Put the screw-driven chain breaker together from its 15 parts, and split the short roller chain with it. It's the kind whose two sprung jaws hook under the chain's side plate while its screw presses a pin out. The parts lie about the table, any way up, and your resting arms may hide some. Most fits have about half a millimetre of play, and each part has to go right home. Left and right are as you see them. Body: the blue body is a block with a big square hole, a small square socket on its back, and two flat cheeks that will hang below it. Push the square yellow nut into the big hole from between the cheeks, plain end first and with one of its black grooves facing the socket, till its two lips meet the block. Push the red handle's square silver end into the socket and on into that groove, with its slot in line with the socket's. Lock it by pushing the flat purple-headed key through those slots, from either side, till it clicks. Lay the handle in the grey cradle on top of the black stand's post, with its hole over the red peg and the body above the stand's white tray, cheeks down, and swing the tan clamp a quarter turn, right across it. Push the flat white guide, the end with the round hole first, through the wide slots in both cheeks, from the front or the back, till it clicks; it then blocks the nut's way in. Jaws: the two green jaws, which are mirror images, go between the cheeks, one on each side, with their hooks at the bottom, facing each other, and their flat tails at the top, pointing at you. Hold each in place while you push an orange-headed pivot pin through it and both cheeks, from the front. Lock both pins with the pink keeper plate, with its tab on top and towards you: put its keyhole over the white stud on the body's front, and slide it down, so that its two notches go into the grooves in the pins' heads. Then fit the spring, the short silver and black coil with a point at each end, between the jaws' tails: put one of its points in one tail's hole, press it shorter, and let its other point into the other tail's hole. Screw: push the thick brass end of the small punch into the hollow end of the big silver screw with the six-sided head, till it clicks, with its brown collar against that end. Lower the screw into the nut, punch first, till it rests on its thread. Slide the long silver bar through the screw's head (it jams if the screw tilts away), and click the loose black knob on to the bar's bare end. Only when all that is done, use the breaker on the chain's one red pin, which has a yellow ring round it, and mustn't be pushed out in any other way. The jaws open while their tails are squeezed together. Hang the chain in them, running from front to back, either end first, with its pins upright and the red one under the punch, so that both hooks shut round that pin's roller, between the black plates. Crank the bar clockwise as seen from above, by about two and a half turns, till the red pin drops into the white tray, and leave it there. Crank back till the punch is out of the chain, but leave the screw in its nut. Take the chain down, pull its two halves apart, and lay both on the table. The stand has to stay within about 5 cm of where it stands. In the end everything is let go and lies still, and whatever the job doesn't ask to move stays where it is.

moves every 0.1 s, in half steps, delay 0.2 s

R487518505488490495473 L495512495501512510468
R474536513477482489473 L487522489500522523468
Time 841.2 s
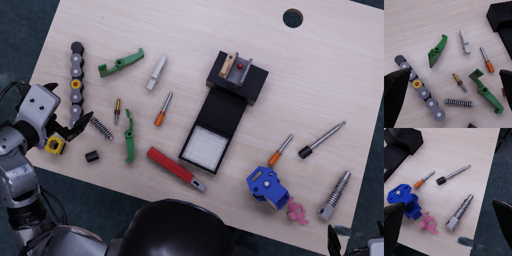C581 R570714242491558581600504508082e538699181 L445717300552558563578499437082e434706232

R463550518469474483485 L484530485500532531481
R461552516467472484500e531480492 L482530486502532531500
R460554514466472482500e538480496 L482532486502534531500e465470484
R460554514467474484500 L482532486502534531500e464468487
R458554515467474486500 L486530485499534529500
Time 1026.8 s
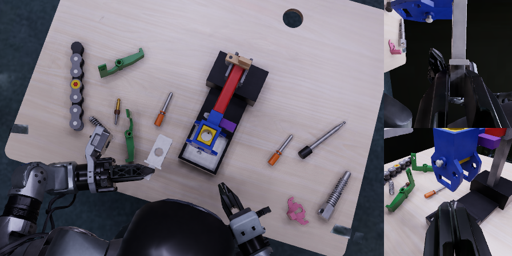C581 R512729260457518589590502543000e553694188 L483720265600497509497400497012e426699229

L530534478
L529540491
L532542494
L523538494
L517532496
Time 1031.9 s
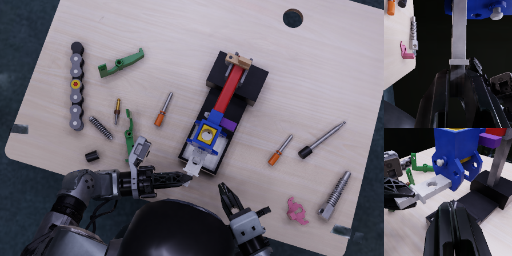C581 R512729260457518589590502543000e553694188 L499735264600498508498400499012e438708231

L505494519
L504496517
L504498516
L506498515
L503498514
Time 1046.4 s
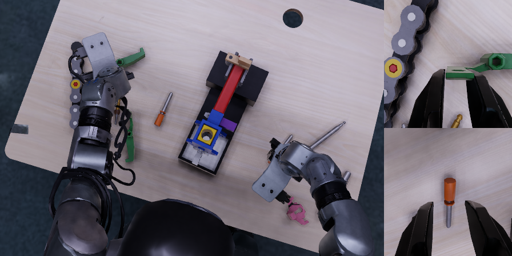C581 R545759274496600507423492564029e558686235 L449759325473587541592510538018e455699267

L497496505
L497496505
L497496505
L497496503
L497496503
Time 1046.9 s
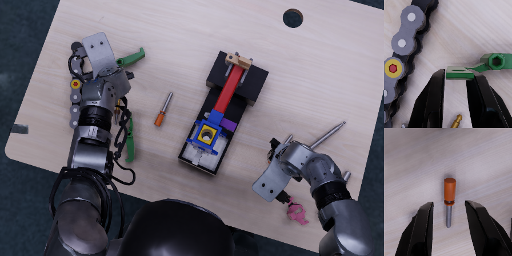C581 R545759274496600507423492564029e558686235 L449759325473587541592510538018e455699267

L497496505
L497498503
L497498503
L497496505
L497496505
L497496505
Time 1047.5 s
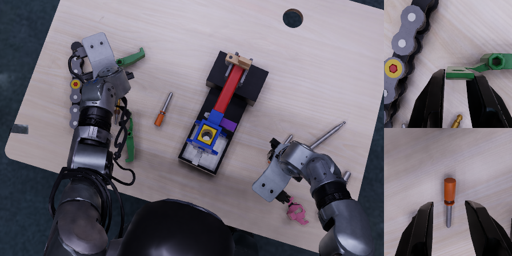C581 R545759274496600507423492564029e558686235 L449759325473587541592510538018e455699267

L497496505
L497496505
L497496505
L499496502
L499498502
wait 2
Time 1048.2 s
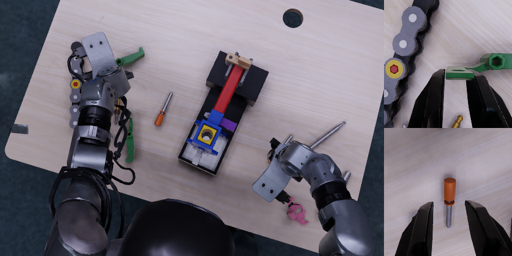C581 R545759274496600507423492564029e558687235 L449759326473587541592510538018e455698267

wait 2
R497518503500502500500
R495532505500504500500
R500536502
R506532499
R504528499
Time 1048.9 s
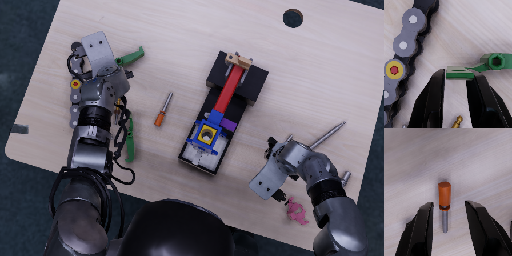C581 R544762275494600508425490565029e556688236 L449758326473587542592510538018e455698267

R501526498498500499500
R505522495
R503518495
R503514495
R501514496
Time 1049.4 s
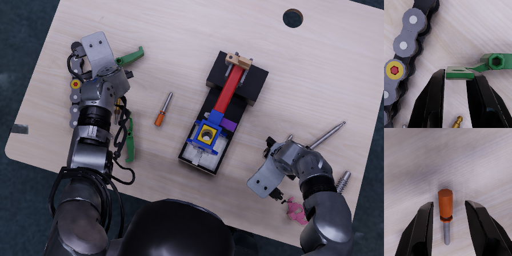C581 R544767276494600508426490567029e551690239 L449758326473587542592510538018e455698267

R501514496
R503514495
R503512495
R502510493
R502506493
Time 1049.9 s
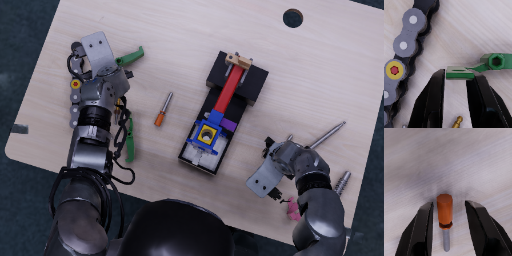C581 R543769276494599508426490567029e548691240 L449758326473587542592510538018e455698267

R500504494497496497472
R500504494497496497472
R504504493497498497485
R501504496498498499487
R501504496498498499487
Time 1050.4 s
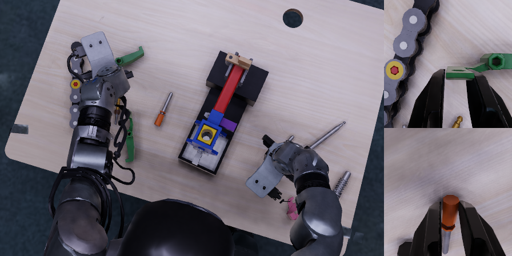C581 R543769276494600508426490567014e547691241 L449758326473587542592510538018e455698267

R503504495500496498487
R500504494
R502504493
R498506490
R499506490
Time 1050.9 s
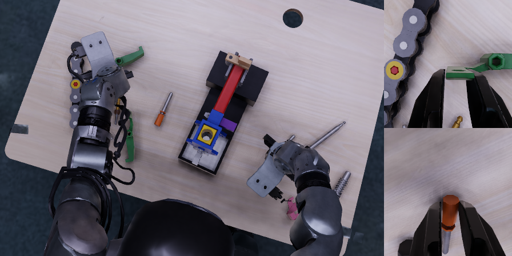C581 R544769277495600508426490566014e547691241 L449758326473587542592510538018e455698267

R501506489
R502506491
R502506491
R501506489
R500504492
R502504491
R500506492
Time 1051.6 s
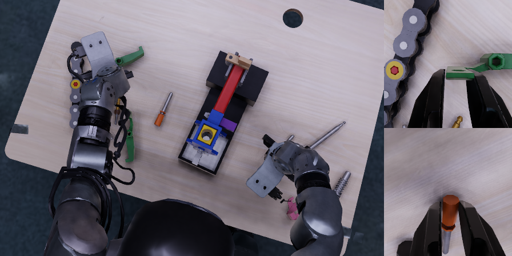C581 R544769276494599508426490566014e548691241 L449758326473587542592510538018e455698267

R500506492
R502506491
R500506492
R502506491
R502506491
R500506492
R502506491
R502506491
R500504492
R500504492
R500506492
R500506492
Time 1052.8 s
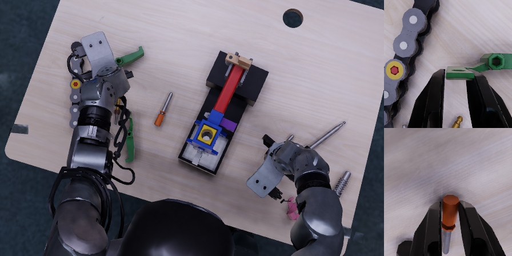C581 R544769276494599508425490566014e548691241 L449758326473587542592510538018e455698267

R502506491
R500506492
R500506492
R501490496498500499490 L500482502
R500474498500500500490 L502462501
R493462496 L492446502503506503490
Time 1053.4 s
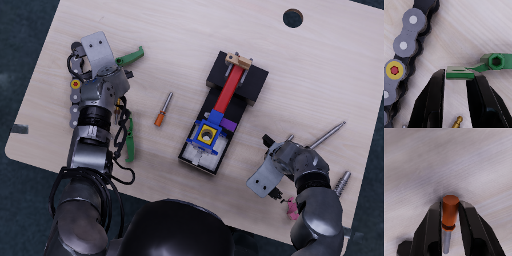C581 R544769276495600508425491566014e549690240 L449758326473587542592510538018e454699267

R484456494 L483440504505512505490
R478466477500494508490 L458442504514522513490
R472474464503492512490 L448446505518528516490
R482486469502494508490 L464464505516522513490
R475486467502494510490 L479466507517524510490
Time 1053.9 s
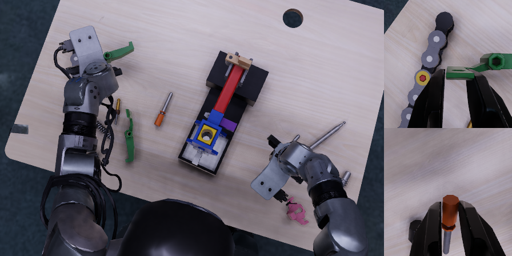C581 R545761274494599509425490566014e557688235 L442748326470583548593515532018e448700263

R472486455503494512490 L476470502518528514490
R457490445504492517490 L467464498519530520490
R426494453508486523490 L478464502521528517490
R425498463510486522490 L484468502520524514490
R423500472512488522490 L484472500517520512490
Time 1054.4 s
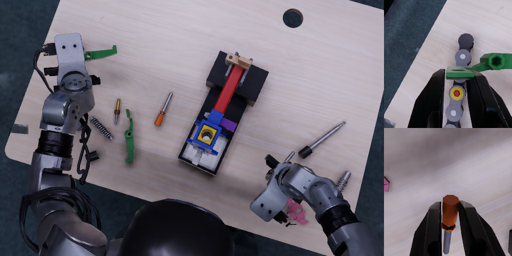C581 R540759264486598510424483563014e563687225 L434742326473573563596523516018e438701255

R418504477512490522490 L485472500517520512490
R410506479510488522490 L484472500518520514490
R432504482506490517490 L488478501513514511490
R434506484506492517490 L490478501513514511490
R423506482509492518490 L486478495516516513490
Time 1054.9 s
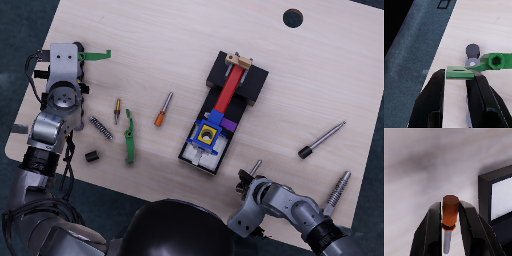C581 R524759260470594516423466555014e561691220 L431737325478563574595530503018e431700249

R409506482510490522490 L483476492516518515490
R432504484508492516490 L489478499513512511490
R433502486508492516490 L491472498517516512490
R424502486509492518490 L487474491519522518490
R433502486506494517490 L488476493518518516490
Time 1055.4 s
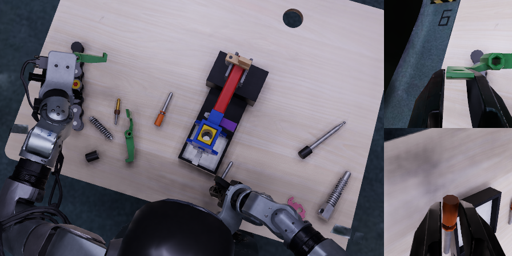C581 R510760259458588521426453548014e557696219 L430734324483555582593537494018e426698243

R433500486506494517490e471526485 L495470497520520514490
R426494486509494520490 L498472492520520514490
R421490489512494522490 L493476489517520516490
R426480494516494521490 L499474490518520516490
R421470491517494525490 L501474487519522518490e493496473
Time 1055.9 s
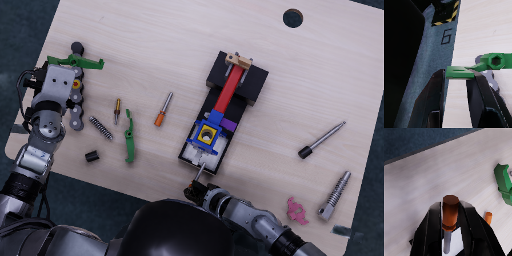C581 R495759258445580525432440542014e551700218 L429731321491544590587548485018e423695237

R427468488515494525490 L501478487518520516490e495498472
R439446489518494529490 L501476487521520517490
R457426492520494530490 L500476485521520517490
R463422493519494528490 L502482483517518516490
R489424499514496521490 L508484482517518516490
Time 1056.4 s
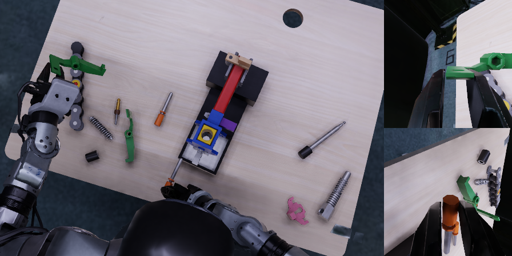C581 R484753259433567533441425532014e548703217 L432726318503531595578559478018e421694233

R513426501510498516490 L509486479517518516490
R523424500506498517490 L509486479517518516490
R521428501506496517490 L516486473518522520490
R517430502506496517490 L523486469520526524490
R505452497503496512490 L532484465525530525490
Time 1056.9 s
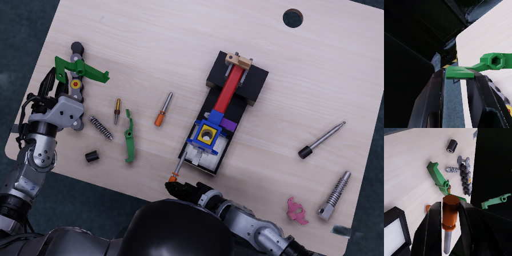C581 R488739261427556539449417523014e555698214 L436723315516520597567570475018e420693230

R492470494501498510490 L538486464525530525490
R486486493500498506490 L544490460523532525490
R489492490 L547492457523532525490
R489494490 L551494456522530523490
R487494491 L557496455522530523490
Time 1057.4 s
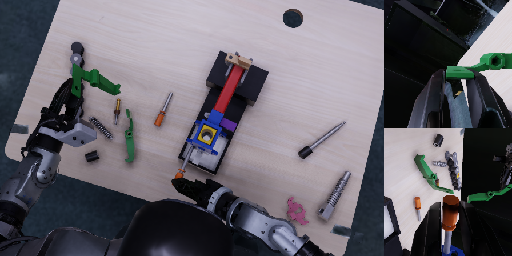C581 R491732262424552540452415521014e559695214 L445720308536507593548584475018e419691228

R489494490 L562496453522530523490
R489494490 L568498450522530523490
R489494490 L541502465514518515490e506508484
R489494490 L540502469514516515490
R489494490 L549502465515520517490
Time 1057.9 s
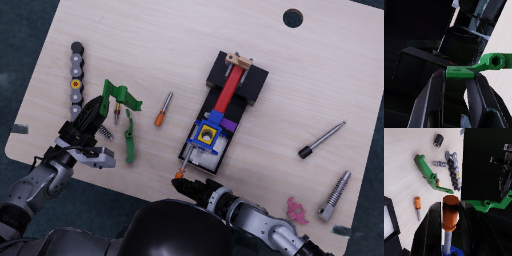C581 R490732262424552540452415521014e559695214 L460718299557499582528594481018e420691227

R489494490 L544500470515518517490
R489494490 L549502467514518515490
R491496490 L555504465514518515490
R494498493 L555504463514518515490
R495500495 L553506466512514514490
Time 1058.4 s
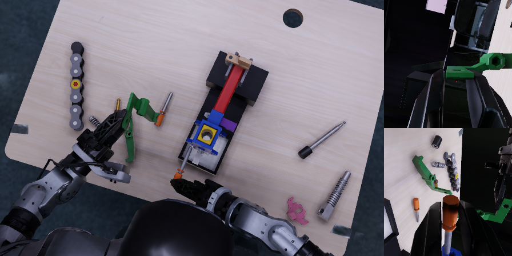C581 R490732262424551539453414520014e559695214 L471718293569498572516598488018e421693226

R497500497 L550508471511512512490
R497500497 L547508474509510510490
R497500497 L538508478506508509490
R497500497 L526506481503506505490
R497500497 L519506485503504505490
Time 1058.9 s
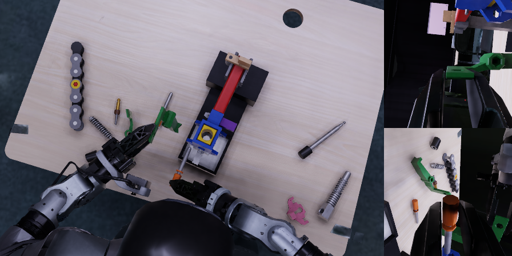C581 R489731261423551539453414521014e559695213 L483719286578497563506600496018e424696225

R497500497 L515506488
R497500497 L514504490501500504490
R497500497 L510504491500500502490
R497500497 L508502492500502502490
R497500497 L506504492
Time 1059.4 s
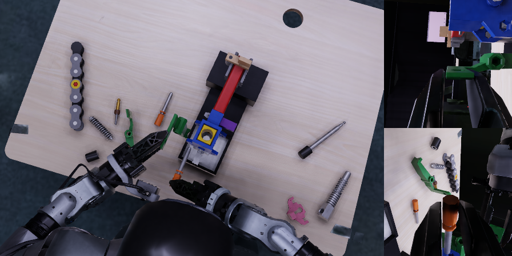C581 R489731261423551539453414521014e559695213 L488719284580499559503600499018e425698225

R497500497 L508504492500500502490
R499502496 L508504492
R499502496 L505502495
L499502496
L497502497
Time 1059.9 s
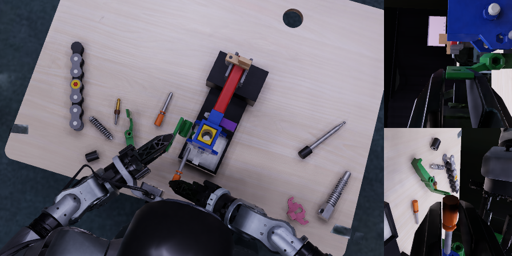C581 R489731261423551539453414521014e559695213 L491720282582499558501600500018e426699225

L498502499
hold
L495502497
L495502497
L496502499
L496502499
L496502499
L495502497
L495502497
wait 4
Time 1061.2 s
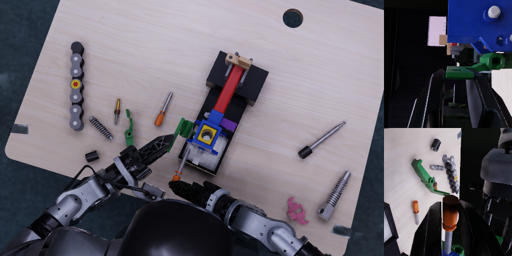C581 R489731261423551539454414521014e559695213 L491720282582499558501600500018e426699225

hold
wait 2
L503500503502500501490
L506500507505500503490
L505500505
L502504501
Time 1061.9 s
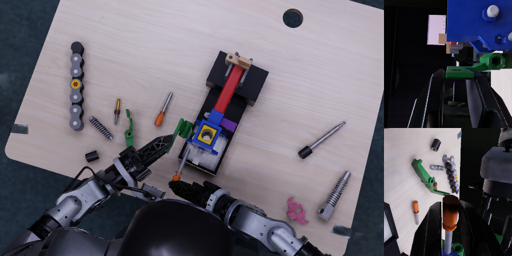C581 R489731261423551539454414521014e559695213 L491720282581499558501600501018e426699224

L502504500
L502504500
L502504500
L502504500
L502504500
L500504498
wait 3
L500504500
L502504500
L501504498
L503500497
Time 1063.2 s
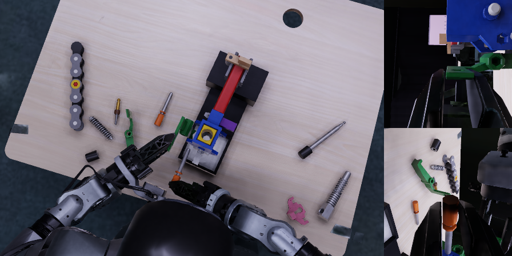C581 R489731261423551539454414521014e559695213 L491720283581499559500600502018e427699225

L505500497
L509498496
L511498495
L509498496
L507498496
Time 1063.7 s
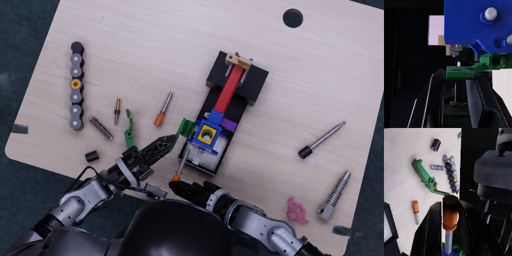C581 R489731261423551539454414521014e559695213 L492720282581499559500600502018e427700224

L505498497
L504498499
L504498499
L503498497
L503498497
L504498499
L504496499
L504498499
L503498497
L503498497
L503498497
L504496499
L504496499
L504498499
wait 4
L496498501500498498490
L492498502499496496490
L492498502
L493498504
L498500500
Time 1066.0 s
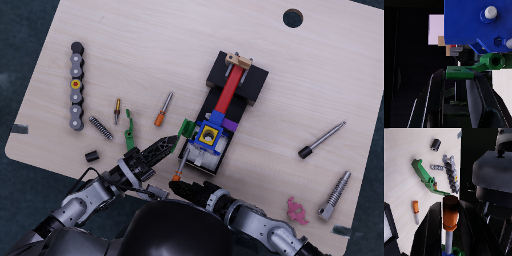C581 R489731261423551539454414521014e559695213 L493720282581499559500600502018e428700224

L502502500
L505502497
L509502494
L507500494
L505500495
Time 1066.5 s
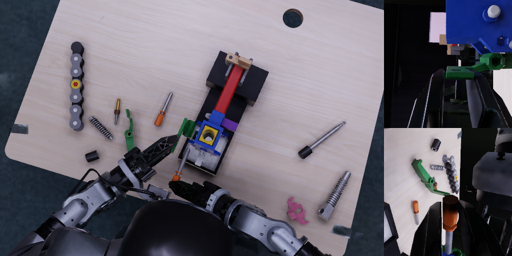C581 R489731261423551539454414521014e559695213 L493720282580498561501600502018e428700223

L503500495
L503500495
L503500495
L503500495
L503500495
L503500495
L503500495
L503500495
L503500495
L503500497
L503500497
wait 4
L496502499497502497490
L490502502495500495490
L490502502495500495490
L494502501
L497502503
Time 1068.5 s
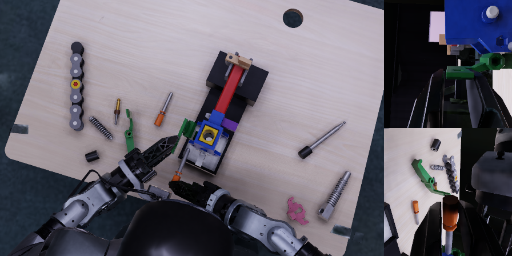C581 R489731261423551539454414521014e559695213 L493720282579498561502600501018e428700223

L499502502
L501500504
L494502510
L493502512
L491502513
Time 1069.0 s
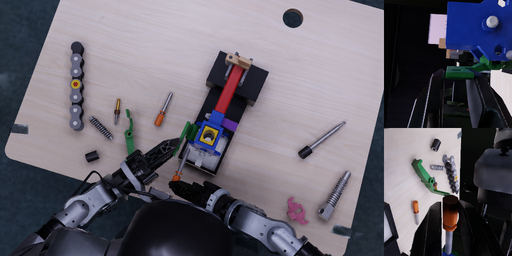C581 R489731261423551539454414521014e559695213 L494720280581497559504600499018e428701223

L491504513502494501490
L491504513502494501490
L488504511503494503490
L486502510501494504490
L486502510501494504490
L486504510501494504490
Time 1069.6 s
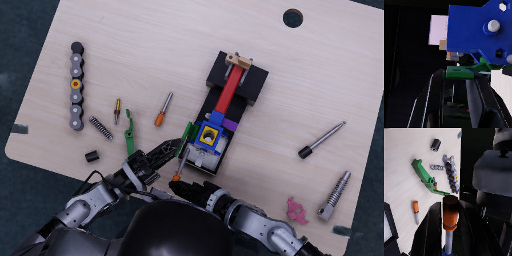C581 R489731261423551539454414521014e559695213 L495720280581497559505600499018e429701223

L486504510501494504490
L485504508501494504490
L485504508501494504490
L485506508501494504490
L485506508501494504490
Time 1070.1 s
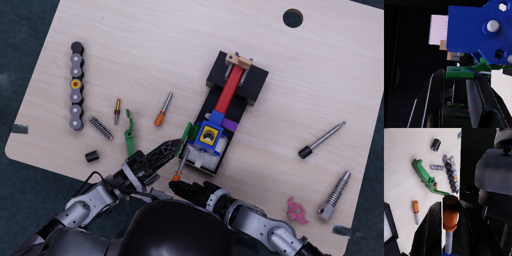C581 R489731261423551539454414521014e559695213 L495720280581497559505600499018e429701223

L486506510501494504490
L486506512501494504490
L488506511501494504490
L489506513501494504490
L492506510501496504490
L494506510
L494504508501494504490
L492506510501494504490
L490504511501494504490
L490504511501494504490
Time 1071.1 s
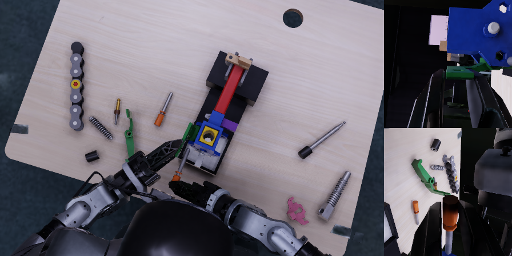C581 R489731261423551539454414521014e559695213 L495720280581497559505600499018e429701223

L490504511501494504490
L488504511500494502490
L488504511500494502490
L488504511500494502490
L488504509501494504490
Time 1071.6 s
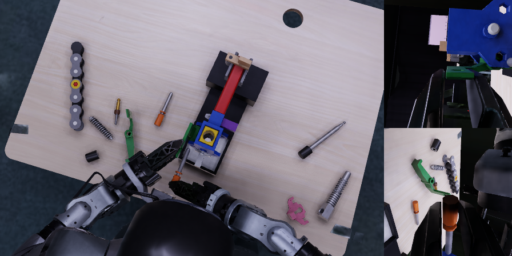C581 R489731261423551539454414521014e559695213 L495720280581497559505600499018e429701223

L490504509501494504490
L490504511
L488506511
L488506511
L488504511
L488504511
L488504511
L488504511
L488506511
L490504509
L492504508
L492504508
L494502508
